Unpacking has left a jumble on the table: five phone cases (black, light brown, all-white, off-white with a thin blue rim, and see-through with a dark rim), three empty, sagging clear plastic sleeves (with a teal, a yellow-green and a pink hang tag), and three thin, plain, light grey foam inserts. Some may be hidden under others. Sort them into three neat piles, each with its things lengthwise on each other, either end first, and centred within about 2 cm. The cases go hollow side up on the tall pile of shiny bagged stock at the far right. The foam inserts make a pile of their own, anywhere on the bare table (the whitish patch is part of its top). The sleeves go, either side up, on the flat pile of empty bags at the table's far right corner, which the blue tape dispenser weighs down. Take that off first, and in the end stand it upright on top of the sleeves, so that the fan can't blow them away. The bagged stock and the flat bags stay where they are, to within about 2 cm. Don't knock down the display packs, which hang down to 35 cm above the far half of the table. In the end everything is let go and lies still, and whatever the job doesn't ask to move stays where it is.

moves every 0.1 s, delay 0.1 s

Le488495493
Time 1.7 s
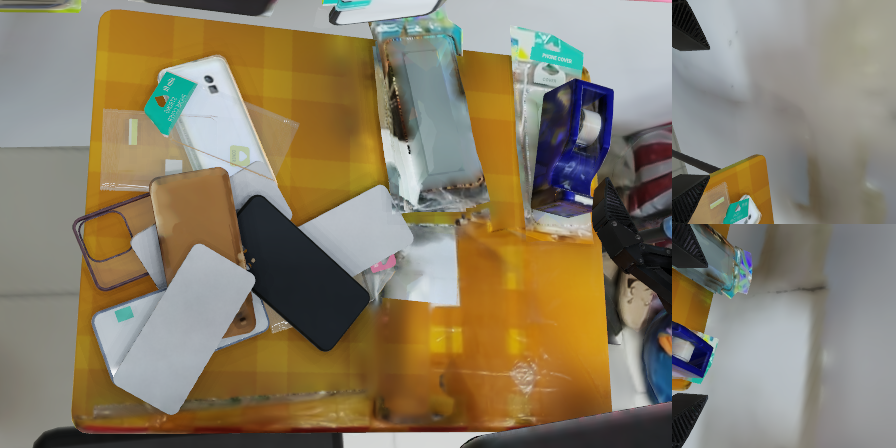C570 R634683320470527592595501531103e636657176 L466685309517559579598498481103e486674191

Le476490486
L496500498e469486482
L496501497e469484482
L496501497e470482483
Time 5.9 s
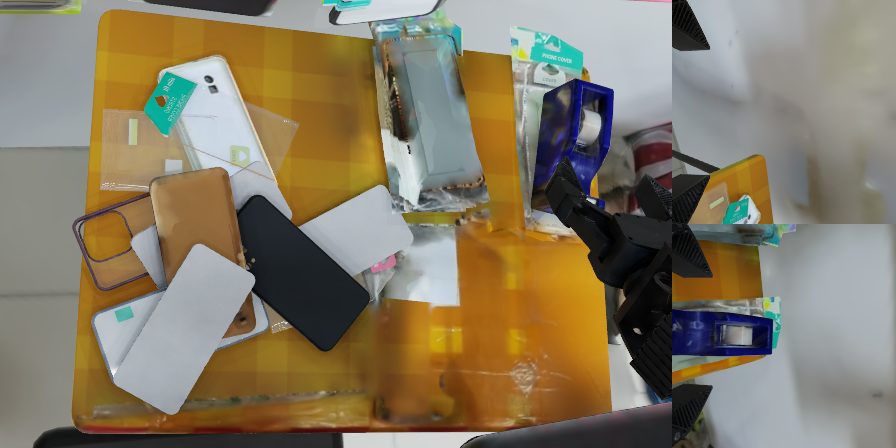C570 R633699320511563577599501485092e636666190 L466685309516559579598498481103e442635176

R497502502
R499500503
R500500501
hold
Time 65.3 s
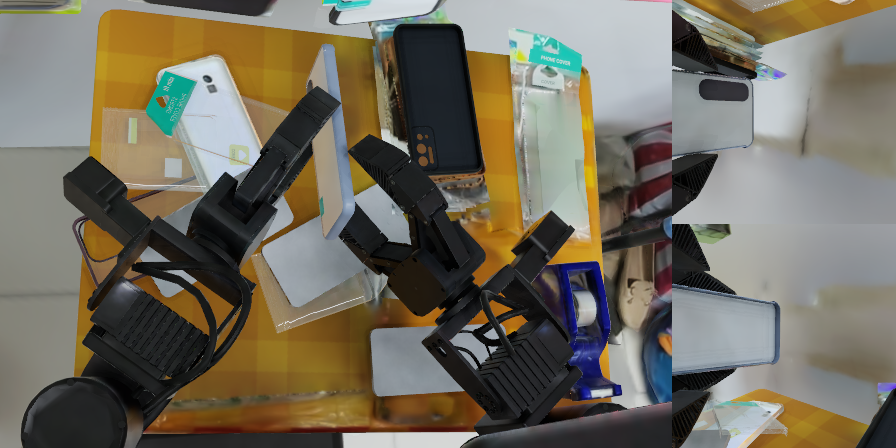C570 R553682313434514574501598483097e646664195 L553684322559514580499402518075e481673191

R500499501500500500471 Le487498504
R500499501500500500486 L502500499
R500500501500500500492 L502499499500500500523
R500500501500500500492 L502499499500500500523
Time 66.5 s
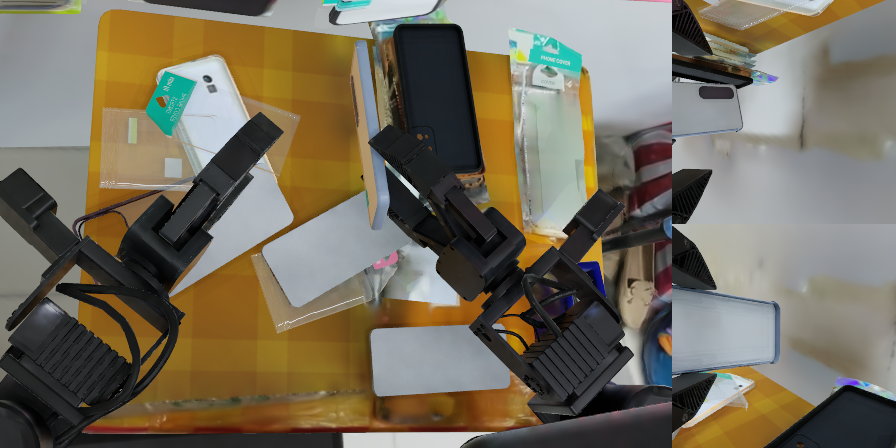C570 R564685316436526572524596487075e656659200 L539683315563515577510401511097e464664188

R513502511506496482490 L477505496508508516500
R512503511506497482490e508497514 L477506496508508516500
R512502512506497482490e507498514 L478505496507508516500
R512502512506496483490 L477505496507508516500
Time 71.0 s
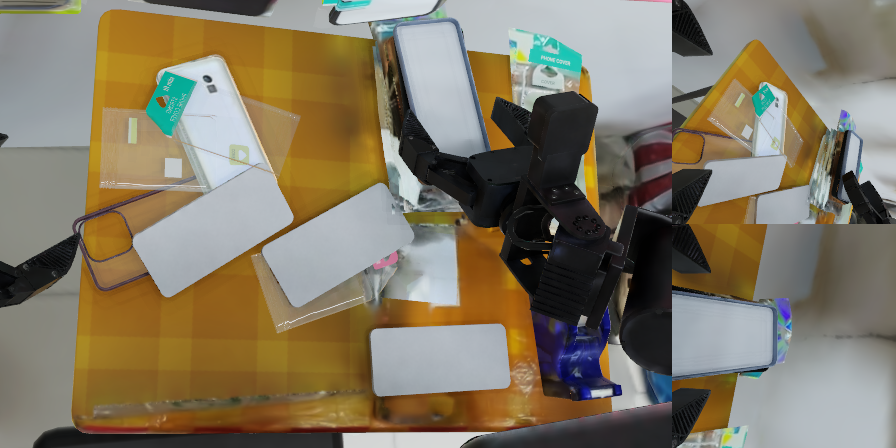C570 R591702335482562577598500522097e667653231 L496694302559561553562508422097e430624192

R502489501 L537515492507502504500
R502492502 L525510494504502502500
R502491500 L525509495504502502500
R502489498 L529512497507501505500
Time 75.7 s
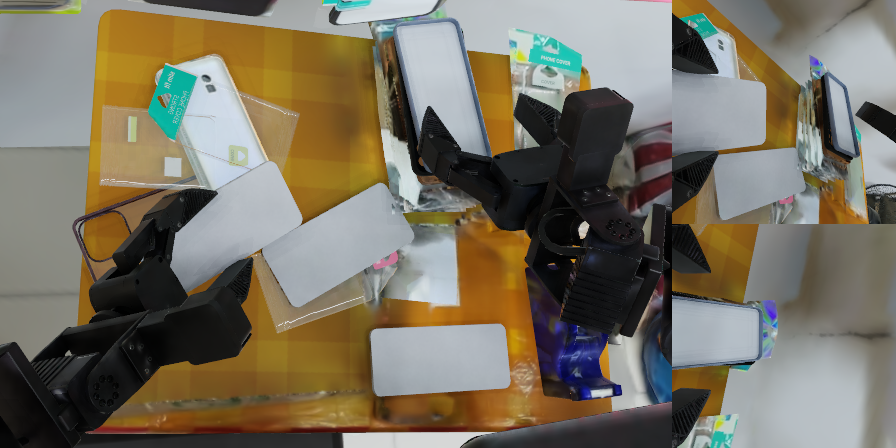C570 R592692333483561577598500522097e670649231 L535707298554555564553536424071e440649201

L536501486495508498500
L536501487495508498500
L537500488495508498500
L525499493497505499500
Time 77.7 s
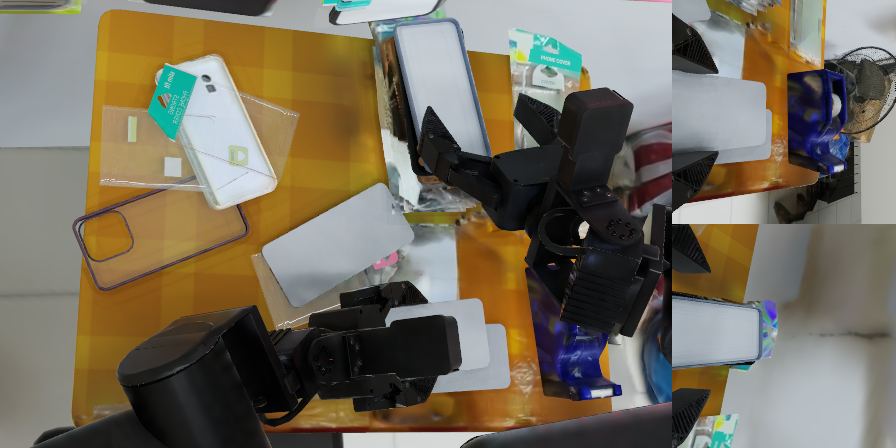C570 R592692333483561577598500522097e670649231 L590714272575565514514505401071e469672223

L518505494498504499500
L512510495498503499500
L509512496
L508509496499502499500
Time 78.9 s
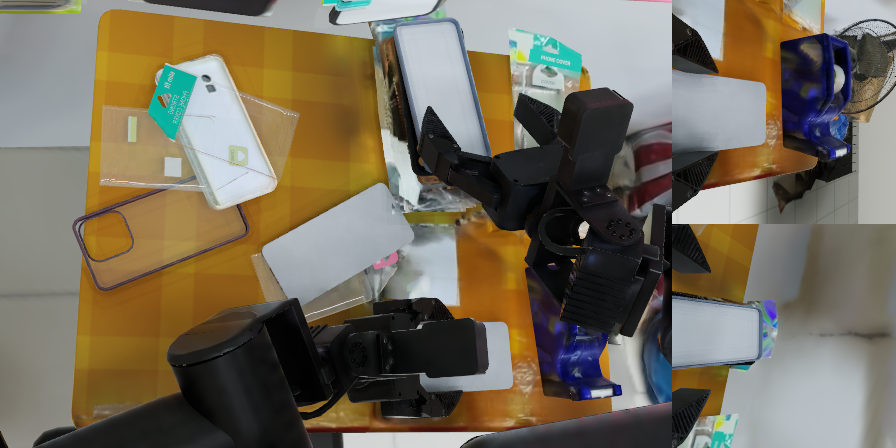C570 R592692333483561577598500522097e670649231 L599721268576564506507500400071e476675226

L502500499500501500523
L502499499500501499518
L502499499500501499507
hold
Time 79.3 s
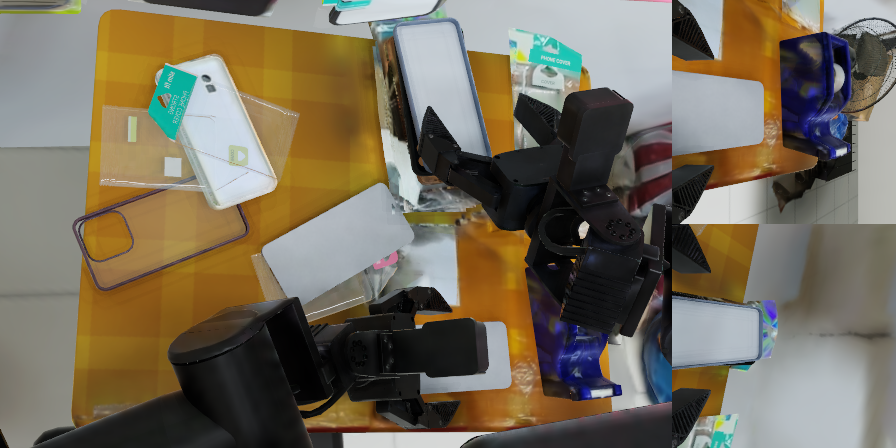C570 R592692333483561577598500522097e670649231 L599721268577564505507500400092e476675227

hold
hold
L499491499
L498482499
L489470504500498500500
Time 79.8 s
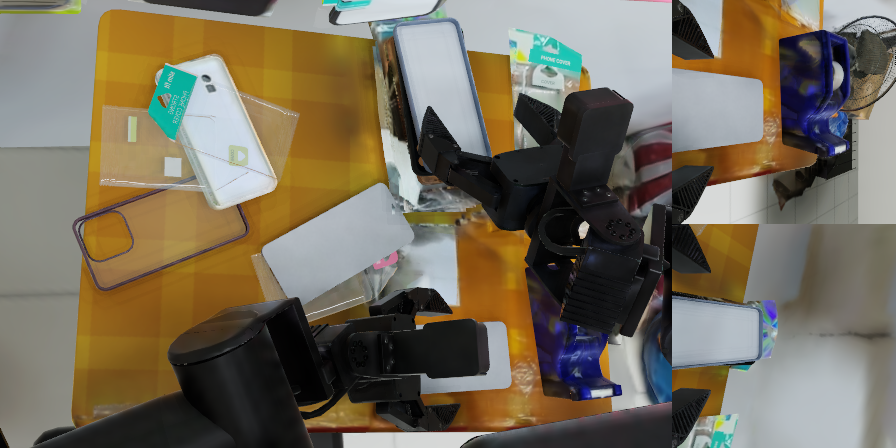C570 R592692333483561577598500522097e670649231 L599719268576564505506500400093e476674227

L479464508500496500500
L473476517501492500500
L470493521501489500500
L472503519500489500500
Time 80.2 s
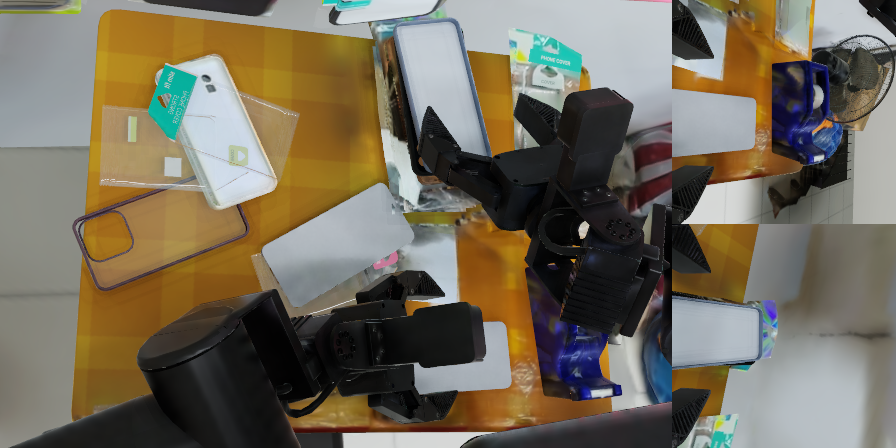C570 R592692333483561577598500522097e670649231 L591709272576564511514500401093e472673225

L472502519500490500500
L471502521500489500500
L472502521500489500500
L473502519500489500500
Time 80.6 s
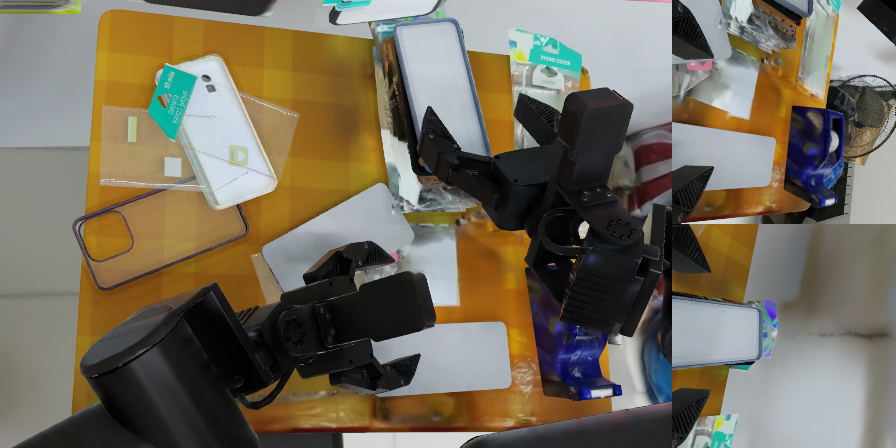C570 R592692333483561577598500522097e670649231 L580710281573564522528501404093e467672219

L473501520500489500500
L474502518500490500500
L484501511500494500500
L487501509500495500500
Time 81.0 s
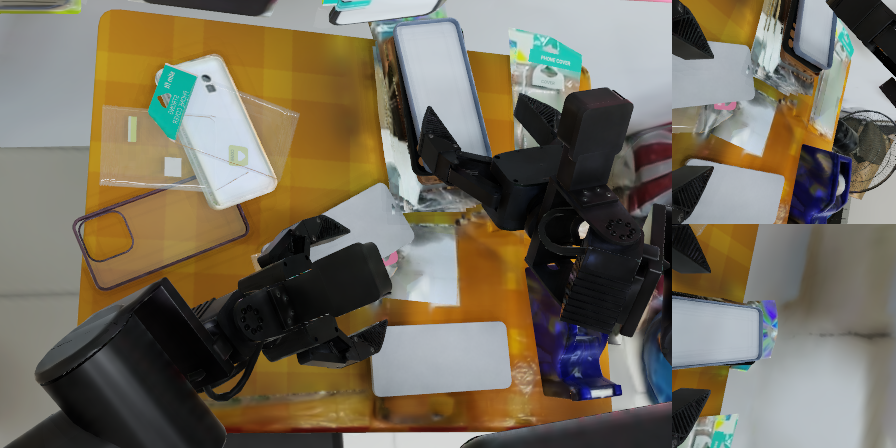C570 R592692333483561577598500522097e670649231 L571710288570564532541501409093e465671213

L487500510500495500500
L486501510500495500500
L489500508500496500500
L491500507500496500500
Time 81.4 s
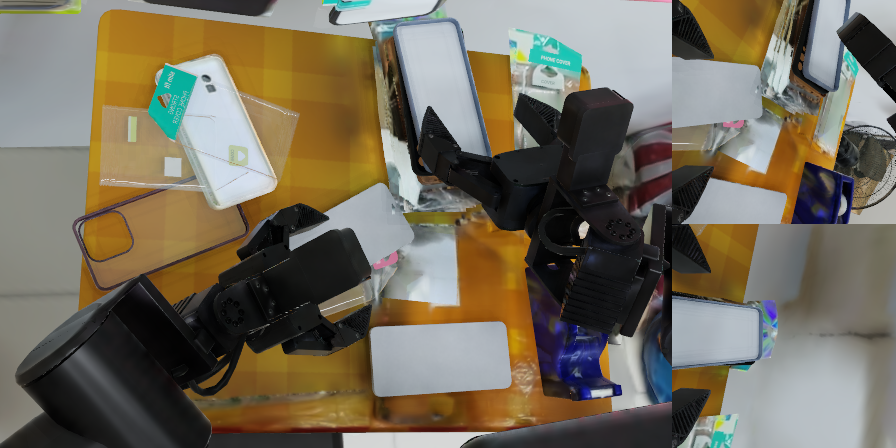C570 R592692333483561577598500522097e670649231 L566711292568565536546501411093e465671211

L492500506500497500500
L494500505
L494500505501498500500
L494500505501497500500
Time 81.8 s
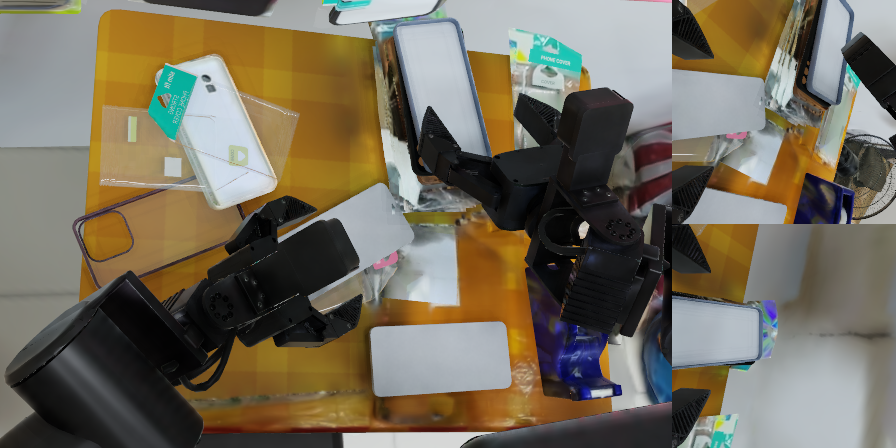C570 R592692333483561577598500522097e670649231 L564711294566564538549501413093e465671210

L494501504
L495500503
L497500502
hold
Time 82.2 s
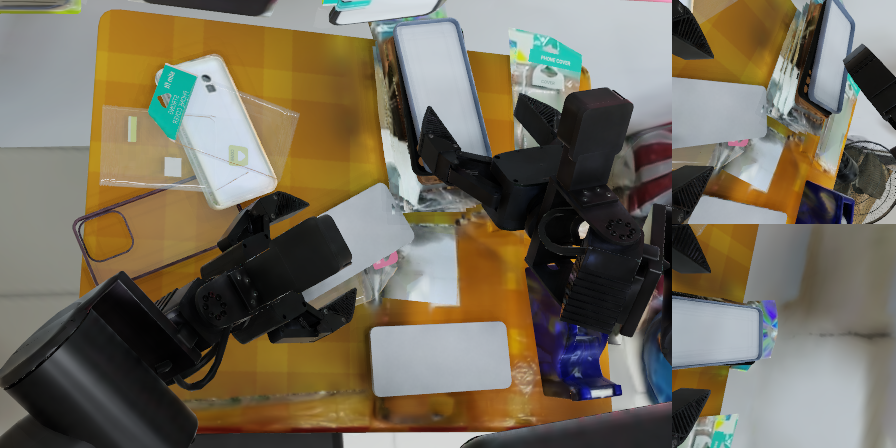C570 R592692333483561577598500522097e670649231 L562711295565564540551501414093e465671209

hold
hold
L506504504499499500500
L512508508
L519512511
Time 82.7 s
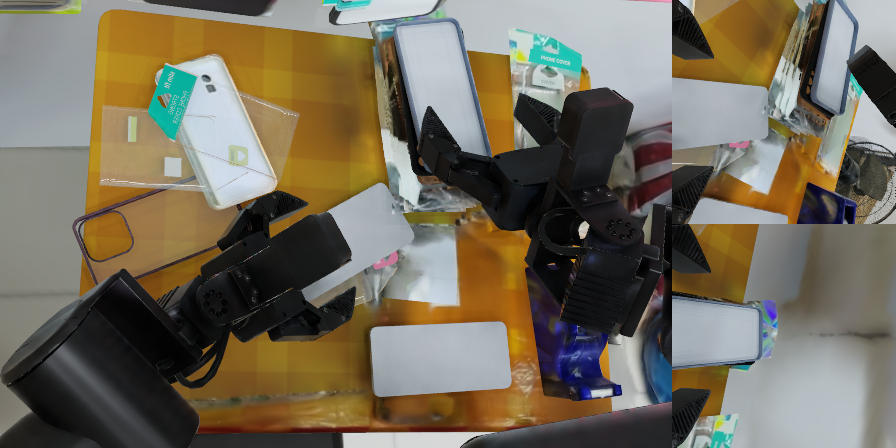C570 R592692333483561577598500522097e670649231 L563712296565565539552500414093e466671210

L520516513
L515518509
L508518505500499500500
L503514502
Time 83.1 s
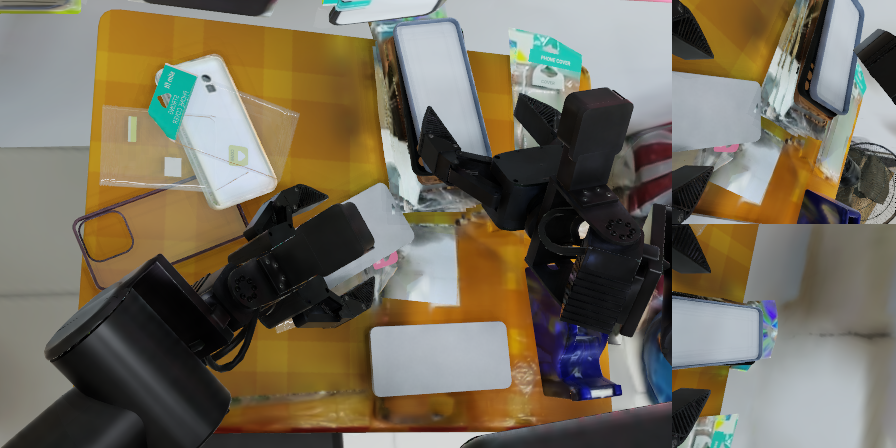C570 R592692333483561577598500522097e670649231 L569719299565565540552500415093e471674213

L502508500
L501503500500500500472
L500501500500500500472
L501499500500500500477
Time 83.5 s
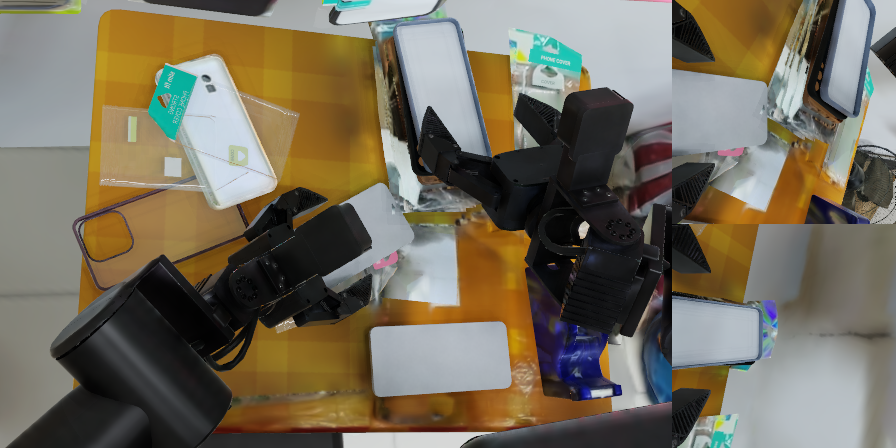C570 R592692333483561577598500522097e670649231 L569722300565565540552500415081e472674213

L501499500500500500491
L495492497500500500492
L490485494500500500492
L492472496500500500492
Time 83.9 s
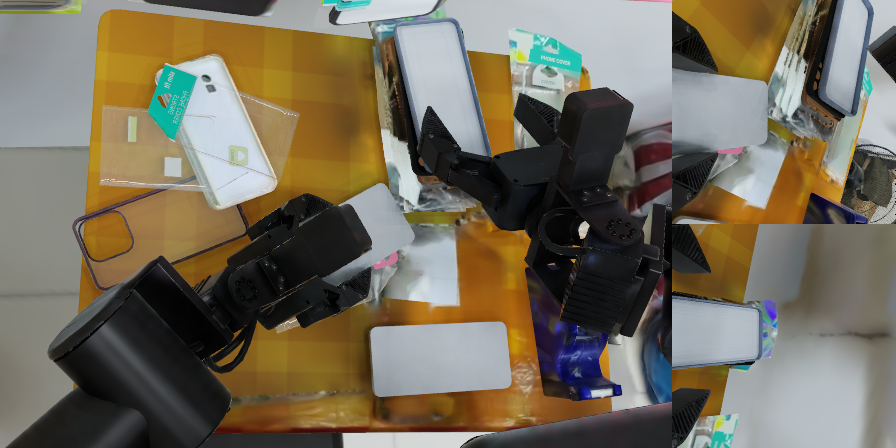C570 R592692333483561577598500522097e670649231 L568720299565565540552500415073e471674213

L497463499
L501471503
L501487504
hold
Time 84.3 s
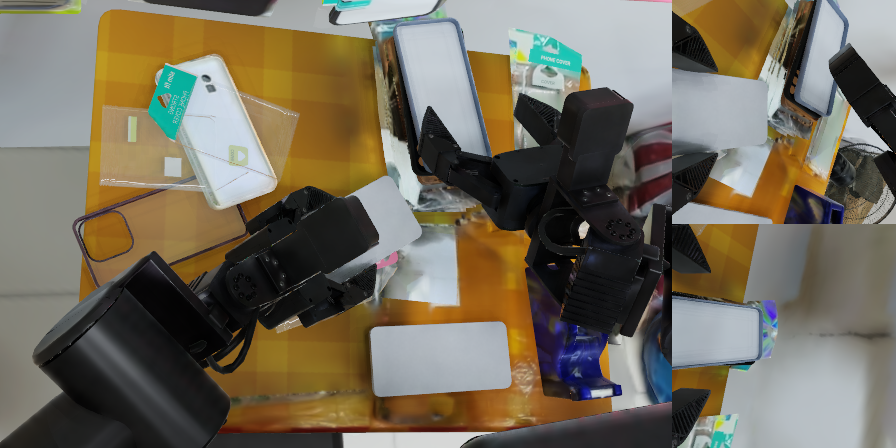C570 R592692333483561577598500522097e670649231 L567710298565565540552500415073e470673214

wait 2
L504495489500503500490
L507491479500507500490
L514491470500510500490
L517493468501511500490
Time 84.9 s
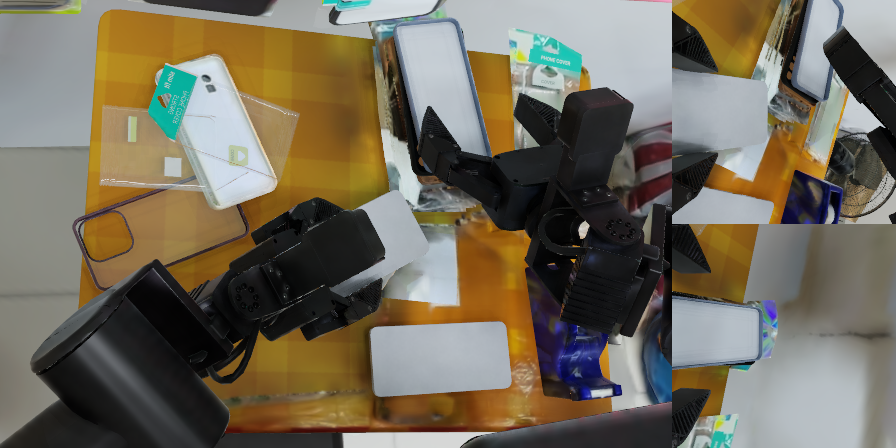C570 R592692333483561577598500522097e670649231 L569707293567565536547499412073e468673214

L516494472501510500490
L519497476500510500490
L525500477500511500490
L524501480501510500490
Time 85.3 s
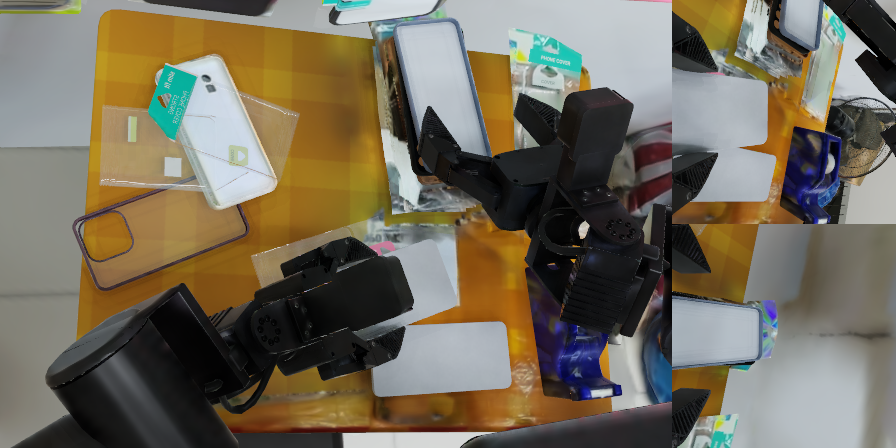C570 R592692333483561577598500522097e670649231 L576706282572565526534499406073e466672217

L526504483501510500490
L530508484501510500490
L529507487501509500490
L528507488500509500490
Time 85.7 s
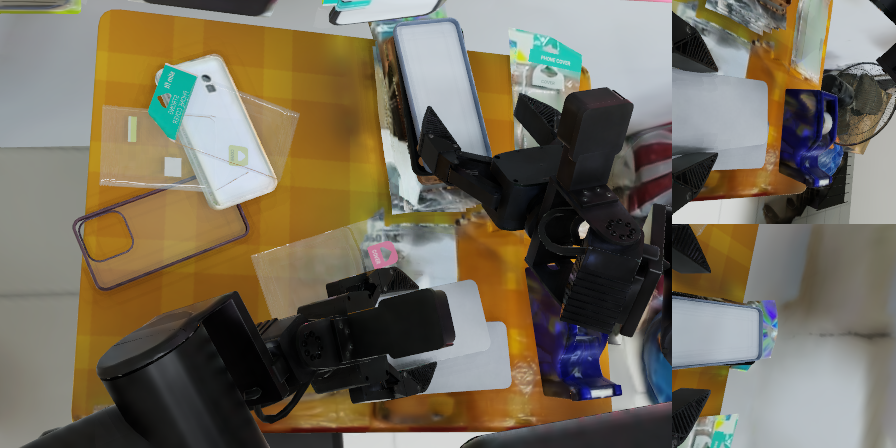C570 R592692333483561577598500522097e670649231 L586708274575565516521500402073e469673222

L527507489501508500490
L524507490501507500490
L517505492500506500490
L510508497500504500490
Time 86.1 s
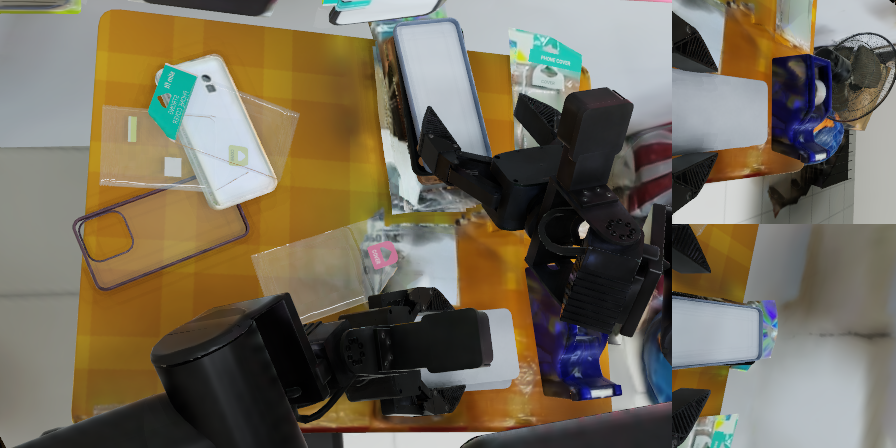C570 R592692333483561577598500522097e670649231 L596711269576565508511500401073e474674227

L506511499
L504512498
L504510497
L504508497501501500490
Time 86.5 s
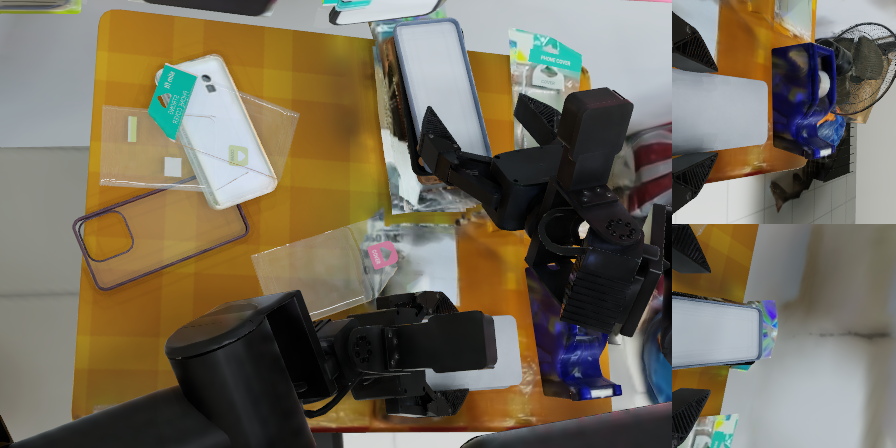C570 R592692333483561577598500522097e670649231 L598715269576564506508500400073e475674228

L503507498
L502506499
L502505500
L502505499
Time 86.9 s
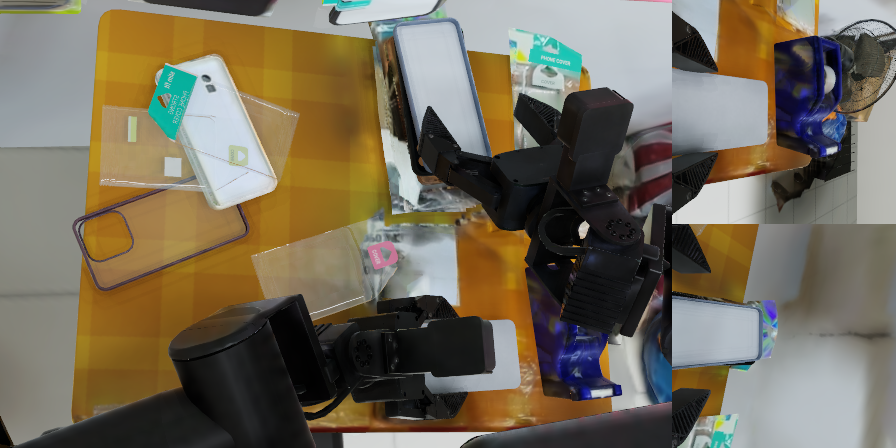C570 R592692333483561577598500522097e670649231 L599718268576564506507500400073e476674228

L501504499
L501503499500501500522
L501501499500501500522
L500500499500501500518
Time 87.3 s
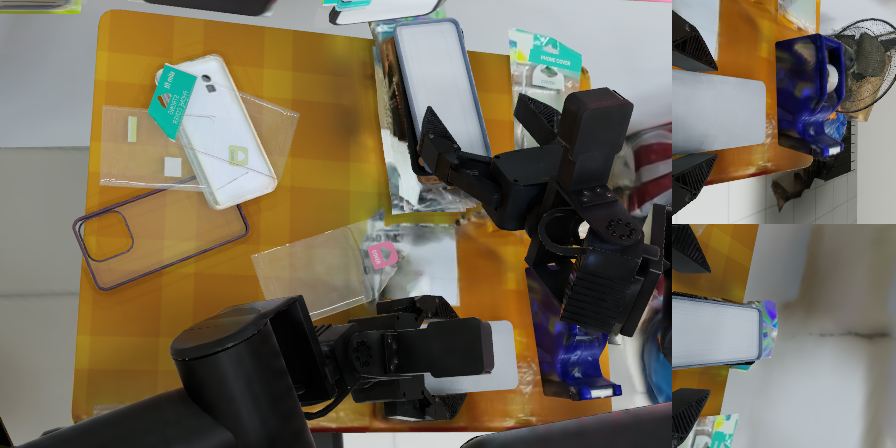C570 R592692333483561577598500522097e670649231 L599719268576564505507500400080e476674228

L500500499500500500508
hold
hold
hold
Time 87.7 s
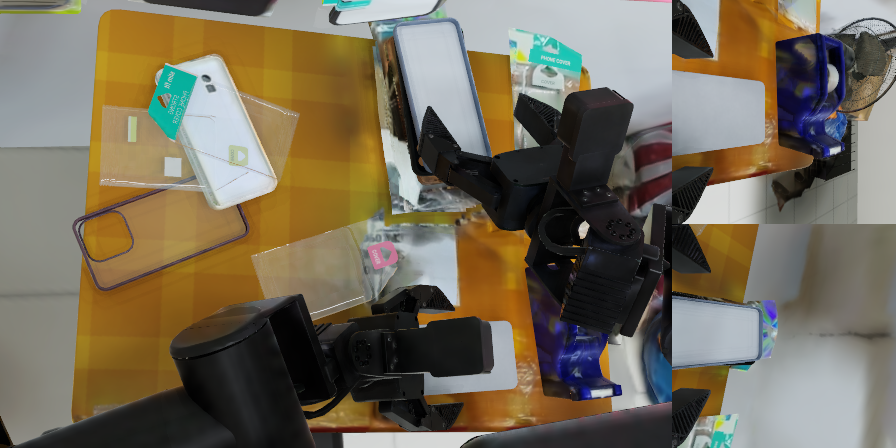C570 R592692333483561577598500522097e670649231 L599719268576564505507500400094e476674228

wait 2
L499492500
L499483500
L489471503
L479464507501498499500
L470479515501495500500
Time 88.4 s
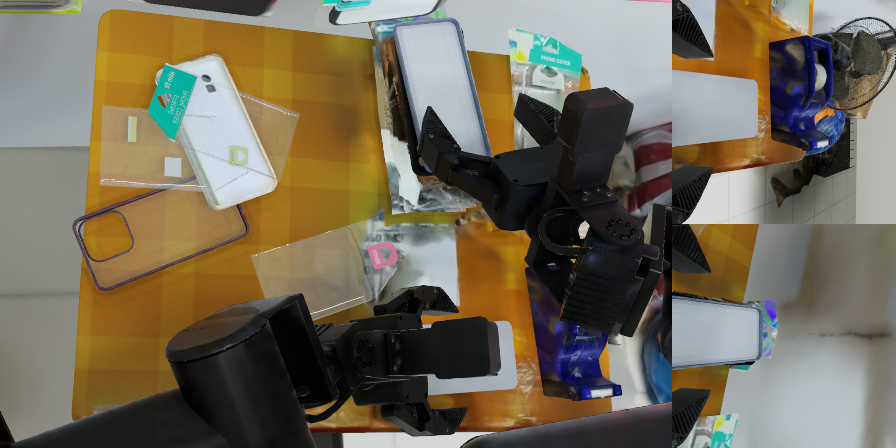C570 R592692333483561577598500522097e670649231 L596711268576565505507500400094e474673228

L468496517500493500500
L470506516500493501500
L470506516500493500505
L469505517500493500505
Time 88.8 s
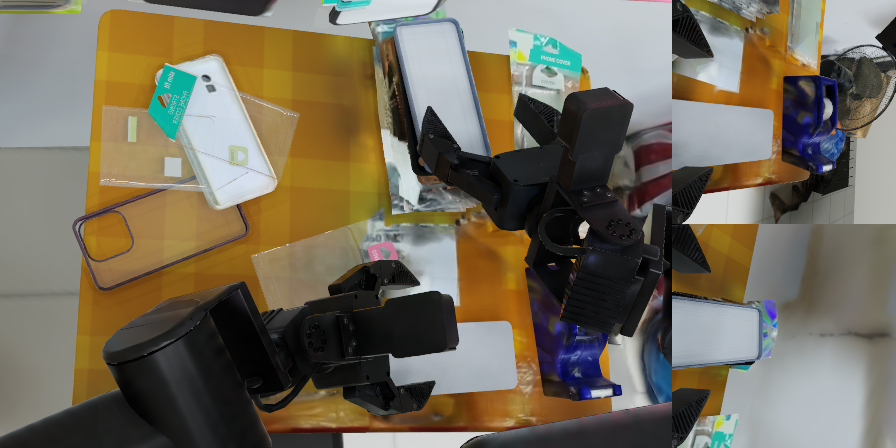C570 R592692333483561577598500522097e670649231 L585709274576564512515500401094e467671225

L470507517500493501500
L471506516500493500500
L470506516500493500500
L470507515500494501500
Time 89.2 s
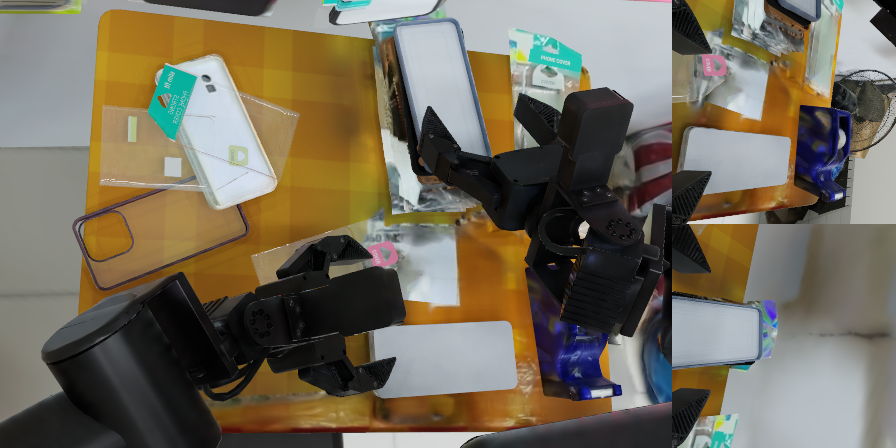C570 R592692333483561577598500522097e670649231 L574710281574564519524501403099e460668220

L482504509500496501500
L485503508500497501500
L486503508500497500500
L485503509500496500500
